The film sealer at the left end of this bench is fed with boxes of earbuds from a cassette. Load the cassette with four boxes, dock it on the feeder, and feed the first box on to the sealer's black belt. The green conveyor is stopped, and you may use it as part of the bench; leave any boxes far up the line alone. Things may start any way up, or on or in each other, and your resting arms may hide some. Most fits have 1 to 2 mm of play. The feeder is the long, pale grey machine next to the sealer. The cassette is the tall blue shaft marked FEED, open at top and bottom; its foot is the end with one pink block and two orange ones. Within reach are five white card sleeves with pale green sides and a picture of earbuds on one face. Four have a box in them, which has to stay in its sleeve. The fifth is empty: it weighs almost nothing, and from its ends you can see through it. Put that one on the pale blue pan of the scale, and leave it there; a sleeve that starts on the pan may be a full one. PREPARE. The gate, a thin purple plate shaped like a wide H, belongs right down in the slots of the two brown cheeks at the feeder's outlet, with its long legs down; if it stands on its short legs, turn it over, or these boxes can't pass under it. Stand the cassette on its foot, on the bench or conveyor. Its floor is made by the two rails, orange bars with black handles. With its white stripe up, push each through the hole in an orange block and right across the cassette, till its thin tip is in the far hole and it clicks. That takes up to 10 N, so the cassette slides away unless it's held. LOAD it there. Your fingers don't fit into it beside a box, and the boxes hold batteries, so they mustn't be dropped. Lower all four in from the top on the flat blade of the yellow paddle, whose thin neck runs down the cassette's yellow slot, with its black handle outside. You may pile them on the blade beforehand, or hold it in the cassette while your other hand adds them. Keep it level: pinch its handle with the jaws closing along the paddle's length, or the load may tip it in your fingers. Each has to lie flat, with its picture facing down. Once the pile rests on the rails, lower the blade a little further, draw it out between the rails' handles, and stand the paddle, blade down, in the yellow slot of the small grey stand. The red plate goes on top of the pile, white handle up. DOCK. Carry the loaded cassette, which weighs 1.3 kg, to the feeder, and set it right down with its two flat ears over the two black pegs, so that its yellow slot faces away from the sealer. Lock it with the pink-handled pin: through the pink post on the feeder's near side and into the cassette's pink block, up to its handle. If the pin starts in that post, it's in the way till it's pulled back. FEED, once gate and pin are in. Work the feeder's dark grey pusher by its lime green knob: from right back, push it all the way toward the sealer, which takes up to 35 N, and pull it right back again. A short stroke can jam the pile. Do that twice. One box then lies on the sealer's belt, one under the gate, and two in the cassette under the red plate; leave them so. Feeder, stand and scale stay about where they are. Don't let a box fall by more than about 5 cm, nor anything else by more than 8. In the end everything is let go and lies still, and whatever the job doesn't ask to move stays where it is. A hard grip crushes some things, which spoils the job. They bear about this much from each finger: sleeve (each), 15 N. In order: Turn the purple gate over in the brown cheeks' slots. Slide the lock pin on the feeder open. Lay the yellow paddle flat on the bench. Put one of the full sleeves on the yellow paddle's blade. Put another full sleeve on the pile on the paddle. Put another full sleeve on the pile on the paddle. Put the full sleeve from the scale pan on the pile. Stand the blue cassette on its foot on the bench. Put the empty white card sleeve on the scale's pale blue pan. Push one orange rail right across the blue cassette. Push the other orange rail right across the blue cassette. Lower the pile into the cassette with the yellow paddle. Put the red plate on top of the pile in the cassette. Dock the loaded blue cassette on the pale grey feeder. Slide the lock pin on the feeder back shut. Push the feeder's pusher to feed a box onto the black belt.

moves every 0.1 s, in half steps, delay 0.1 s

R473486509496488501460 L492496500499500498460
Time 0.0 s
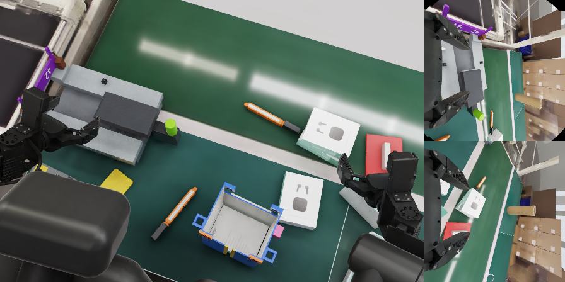C570 R588755340496557582600498506108e546731219 L425758368539559571588499453108e361745263

R449474518494478502460 L482494501501498496460
R444466523494476500460 L478494502501498496460e464480489
R442468524493474498460 L478494502499498496460e457476493
R439466527495472497460 L471494508499498496460
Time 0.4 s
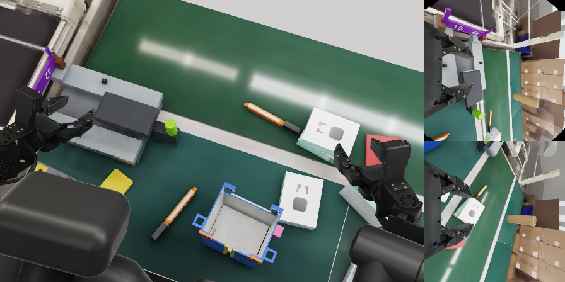C570 R579751343485561578598500519068e550727221 L422757367541558571588496453067e358743262

R442468524497474497469 L473494509501496496470
R442468524497476497481 L475494507501498496483
R438466525499474496493 L479494506501498496495e463474491
R440464524499474496500 L475492509e461472492
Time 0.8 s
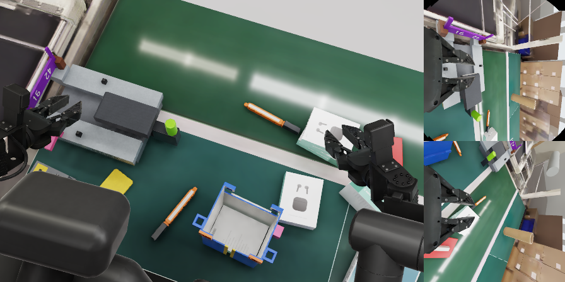C570 R569745347474563573594499534034e556722225 L419756369542556571588494453034e354741260

R440466522498474494500 L475498507499500498500
R438464523500474494500 L473496509
R438466523500474494500 L473500509502498499500
R438466523500474494500 L474498511
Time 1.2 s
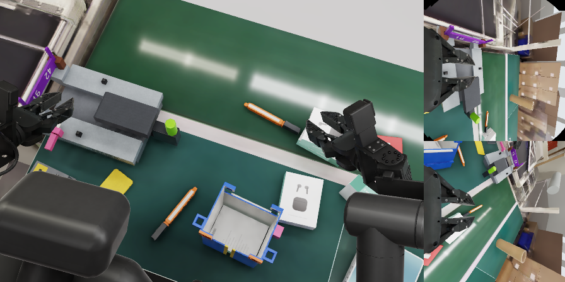C570 R555738352462565566585496553033e562716231 L414754370543555572588492454033e348736259

R438464523502474491500 L475498509501500498500
R439466520502474493500 L474496511e475476492
R439466518502474491500 L472500510e475476492
R439466520500474492500 L472500510
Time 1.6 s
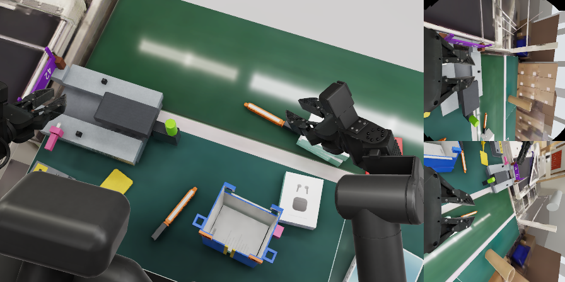C570 R543732356454566559574492567033e565711238 L409754372543554573588491454033e345733257

R443466519502476491500 L475500509502500499500
R443466519502478491500 L475498509
R439466518500476492500 L475502507502498499500
R434466518502474493500 L474500511
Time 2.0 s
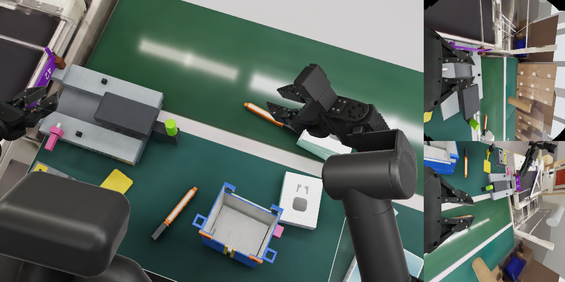C570 R533727359449569552563489577033e567707246 L405754373544553573588491453033e342731256

R436466517502474493500 L475502509
R434466516500474492500 L473500509
R438466516500476492500 L475500509502498499500
R436466517500476492500 L475502509502496501500e487482491
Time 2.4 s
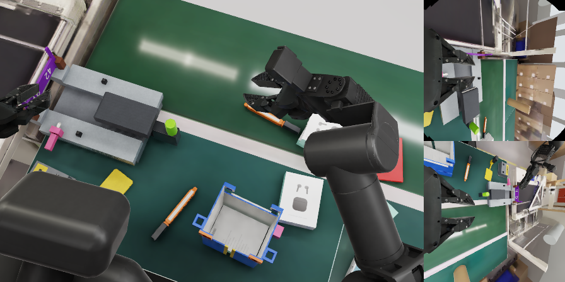C570 R518720362444572540545486588033e566703258 L400754375543552574588491454033e341729255

R434468516500474492500 L475506507e487482489
R437470513500474494500 L477506506502498501500
R439470512500476494500 L475508507502496501500
R435468513500474492500 L476510504502496501500
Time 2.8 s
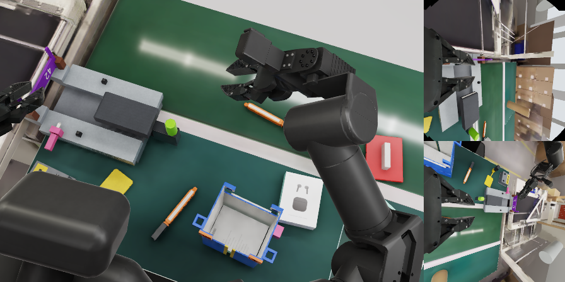C570 R506714364441575529528485595033e563700271 L395755377541551575589493456033e339726253

R437470513500474492500 L478510504501496502500
R438470515500476492500 L478510502500496500500
R435470513500474492500 L474510505502494501500
R437472513500476494500e476454550 L474510505502494501500
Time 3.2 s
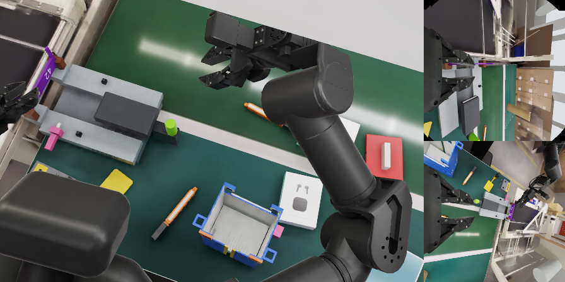C570 R494708366441579518510485598033e558694282 L391756378539551577591495458033e340725251

R440472514500476494500e476448548 L487516499501496502500
R440470514501474489500 L491522498501496502500
R437472513500476492500 L495522495501496502500
R438474515502476491500 L495524495501494502500
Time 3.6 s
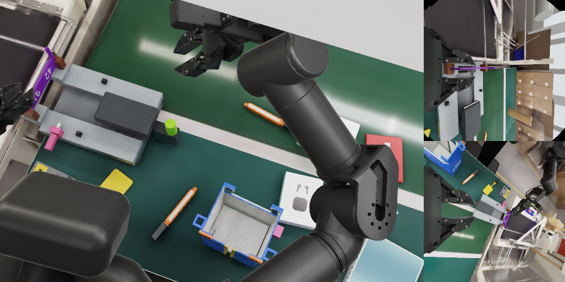C570 R481703368443582508492485598033e552686293 L388759378535551579592497461033e341725249

R440476516502476491500e458446544 L497524495501494502500
R442476515502478491500e460440537 L498524494500494500500
R470484512502488493500 L499514496
R473488509501490496500 L499510498502498499500
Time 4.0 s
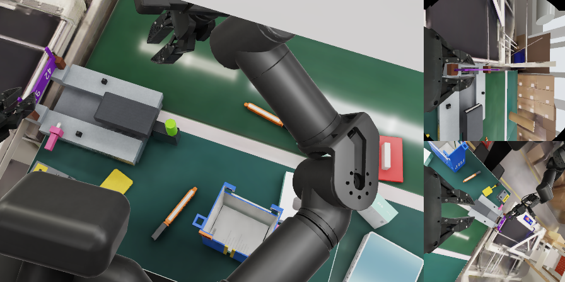C570 R471699371446584500477485596033e545678300 L387763378532550580593498464033e342725247

R473490509501488496500 L498508501
R472488510500488494500e475458515 L499510498501498502500
R477490508501492496500e482456509 L499506498
R486490510503494495500 L500504500
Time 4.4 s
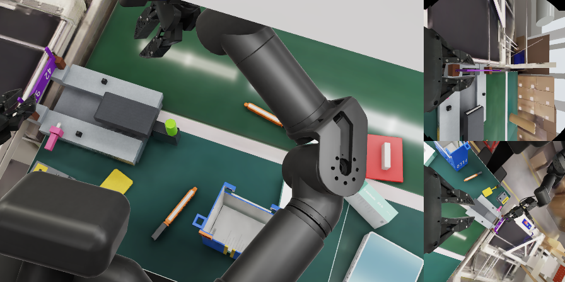C570 R465696372449586496468485594033e539673304 L386765378530550581594499466033e343726246

R487494506501494496500 L500504500
R486496504 L500504500502498499500
R487496506501496498500e490470503
R487496506501494498500e490466501 L499504498
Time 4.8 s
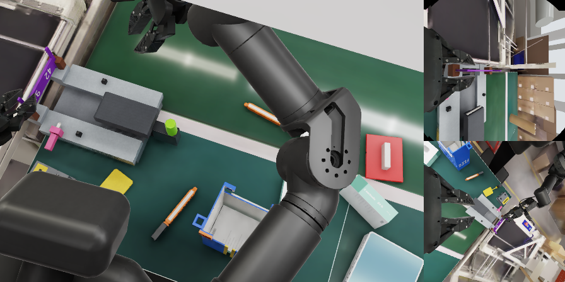C570 R462695373451587495465485592033e536668305 L386766378529550582594500466033e343726245

R493496506501496496500 L498504501
R495498503
hold
hold
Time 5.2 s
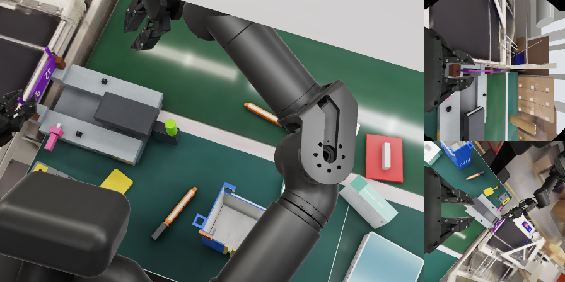C570 R461694374452588494462485591033e535665306 L386766377529550582594500467033e343726246

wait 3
L508506521502498501500
L513510540
L515504533
L509510527
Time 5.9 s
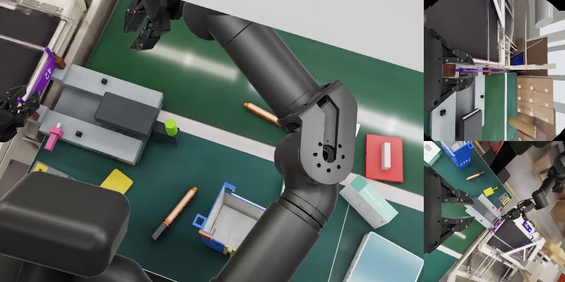C570 R461694374452588494462485591033e535665306 L387767382528548583595500468033e344729249

L509516525
L509516527500500500500
L507508517
L503510512
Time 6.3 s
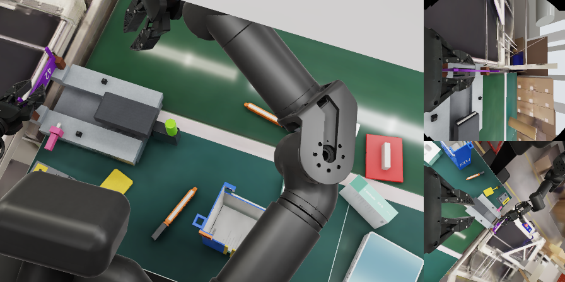C570 R461694374452588494462485591033e535665306 L389770386528548583595500468033e344732254

L503510510
L503512510
L505508509
L505508511
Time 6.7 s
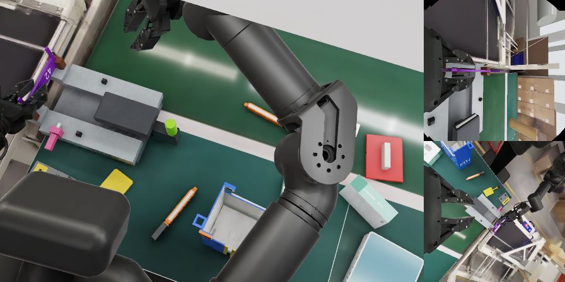C570 R461694374452588494462485591033e535665306 L390772388528548583595500468033e345733256

L505508511
L503506510498500501500
L501502504
hold
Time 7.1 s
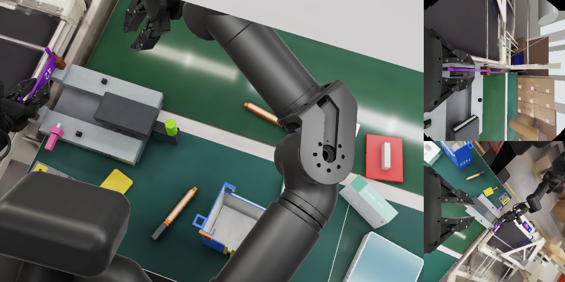C570 R461694374452588494462485591033e535665306 L391774390528549583595500468033e345734258

hold
hold
hold
hold
hold
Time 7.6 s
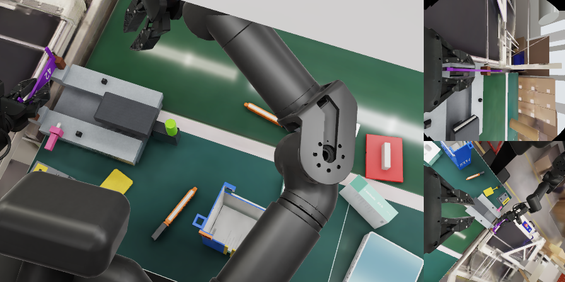C570 R461694374452588494462485591033e535665306 L390774390528549582595500468033e345734258

L500500500500500500467
L500500500500500500467
L500500500500500500477
L502500499500500500495
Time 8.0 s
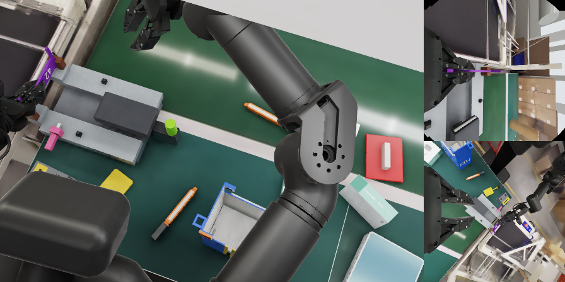C570 R461694374452588494462485591033e535665306 L390774390528549582595500468006e345734258

L502500499500500500495
L502500499500500500495
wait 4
L501486502
L501472502
L501460502
Re504482493 L501458502
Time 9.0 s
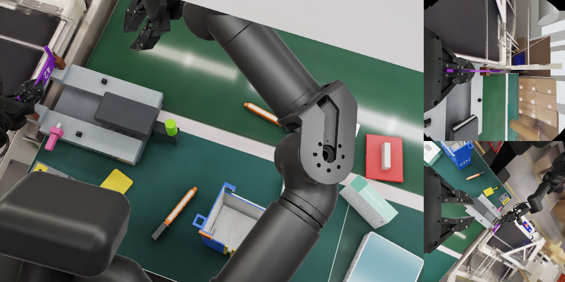C570 R461694374452588494462485591033e535664306 L390771390528550582595500468006e345734259

Re506478492 L501460502
R507502504 L501462502
L501460504
L501460504
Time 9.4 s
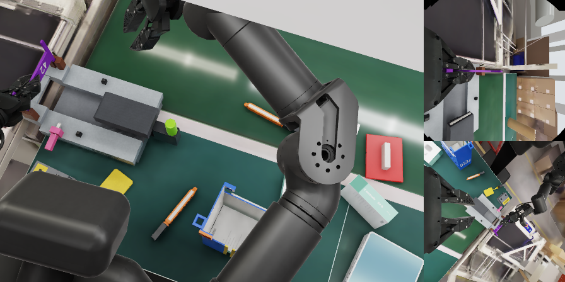C570 R461695374452588494462485591033e535662305 L391765389528550582595500468006e344733260

L516458491503512503495
Re504480493 L537456478503524503495
Re504478493 L542462472503526503495
R504502501 L539460475503524505495
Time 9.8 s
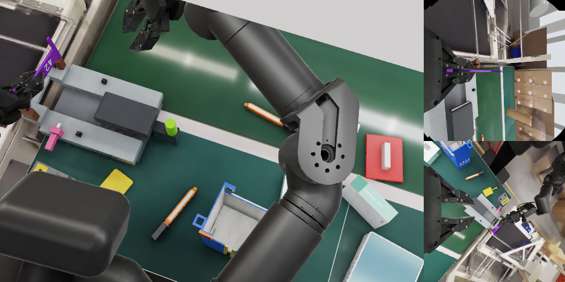C570 R460695374452587494462485591033e535661305 L397756386537549579590501457006e341731261

L544454478505524505495
L544448480505524505495
L545450482505524503495
L543444489507524502495
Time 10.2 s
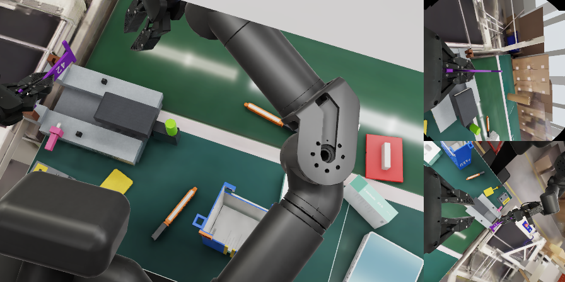C570 R461695374452588494462485591033e535660304 L407748381550548572581504442006e336727264

Re502484493 L543442491509524502495
Re502482493 L528458495507516502495
R502502501 L530460490505516503495
L539454483505522503495
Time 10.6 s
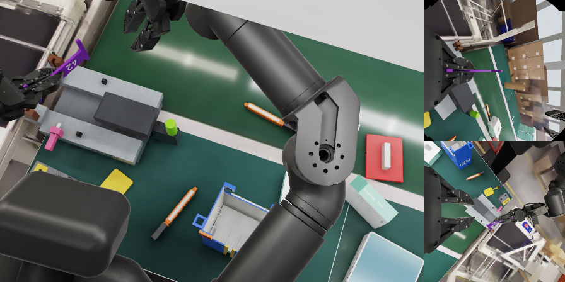C570 R461695374452588494462485591033e535658304 L415738378560546566571507430006e332724271

L547444483507526504495
L545448484507524504495
L548446485507524504495
L542452487507522502495e481464553
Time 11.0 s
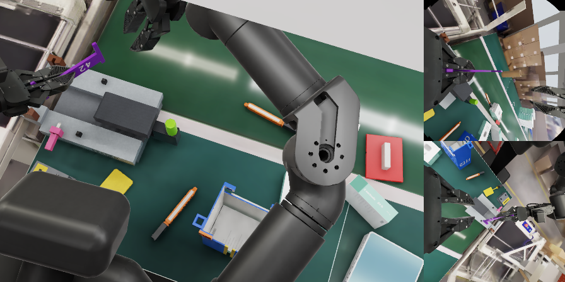C570 R461695374452588494462485591033e535658304 L425729373569546556558511419006e329720280

L525466493504514501495e484470533
Re501488496 L520472497504512501495
R498502501e501486496 L520472497504512501495
L522470496504510501495
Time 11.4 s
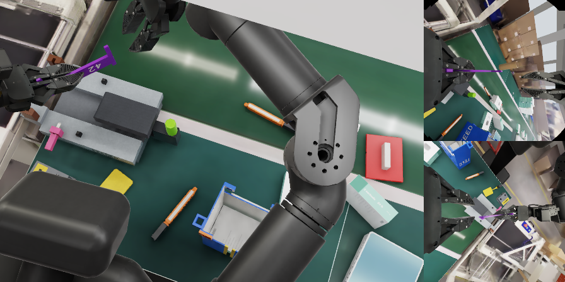C570 R460695374452587494462485591033e535657304 L431723370575546548548513413006e327714287

L518474497504508499495
L512480499502508499495
L510484499502506499495
L511484501502504499495
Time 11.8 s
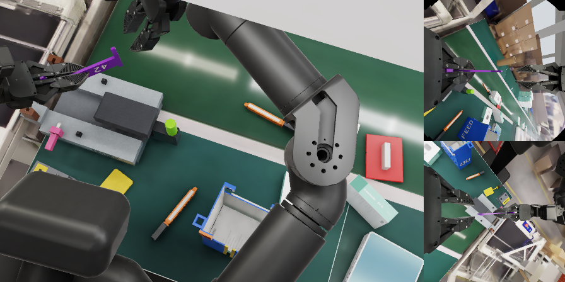C570 R460695374452588494462485591033e535656303 L435720369577546544542514410006e326711292

L511484501502504499495
L509484502504504499495
L509484502504504499495
L507488502e494482508
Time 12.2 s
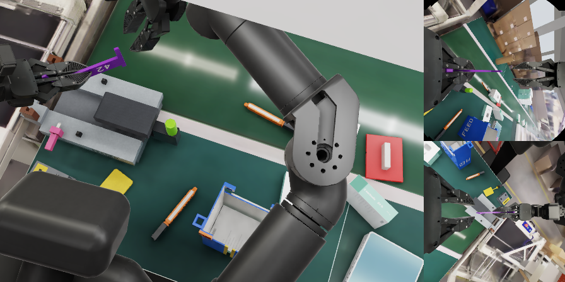C570 R460695374452588494462485591033e535656303 L436718368578546542539515409006e325710294

L503490503e495484503
Re499490496 L497494505
Re499490496 L499494504
L499494504
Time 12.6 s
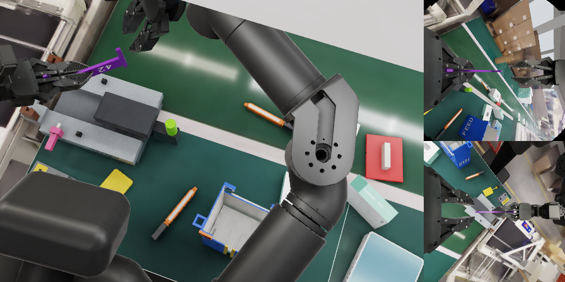C570 R460695374452587494462485591033e535655303 L437717367579546541538516409006e325707295

L499496504
L499496504
hold
hold
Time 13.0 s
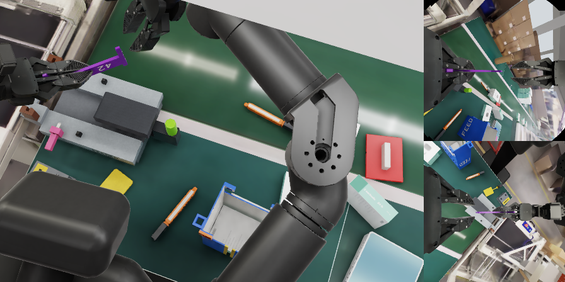C570 R460695374452588494462485591033e535655303 L437717368579545541538516409006e324707295

hold
hold
hold
R482522496502498499500
R467544494504496501500
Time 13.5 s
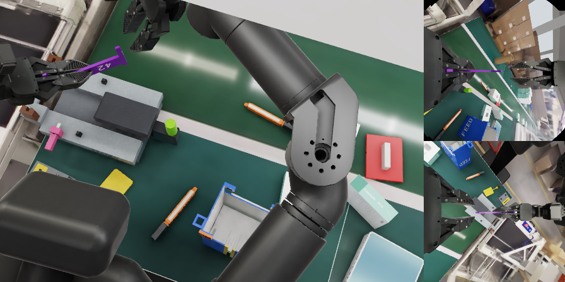C570 R460696374452588495462485591033e535655303 L437716368579545541538516409006e324707295

R466558490
R471558491
R484536494
R486532495
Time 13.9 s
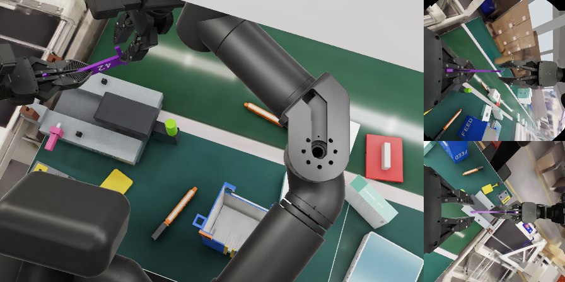C570 R454704374451587496461483591033e535658304 L437716368579545541538516409006e324707295

R485532500
R482536494
R488524495
R493518498
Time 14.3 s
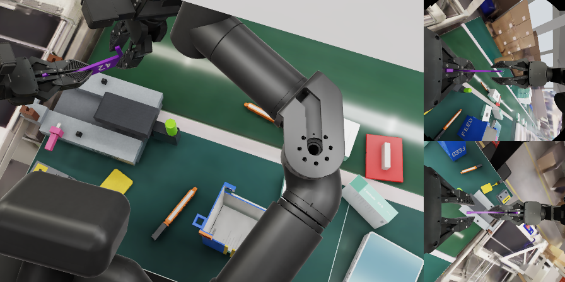C570 R451710373452587495461483590033e534660305 L437716368579545541538516409006e324707295

R494518500
R491520498
R491518498
R493516498e497518505
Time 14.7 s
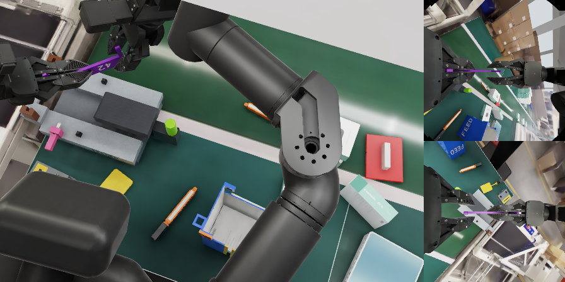C570 R449713373452587495461483590033e534662306 L437716368579545541538516409006e324707295

R493516498e497518505
R491512496
R495506497
hold
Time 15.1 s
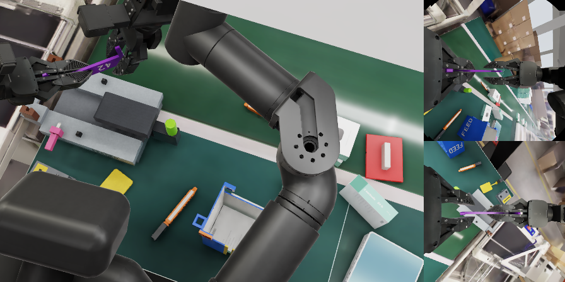C570 R448716373452588495461484591033e533664307 L437716368579545541538516409006e324707295

hold
hold
hold
R501500502500500500468
R501500502500500500468
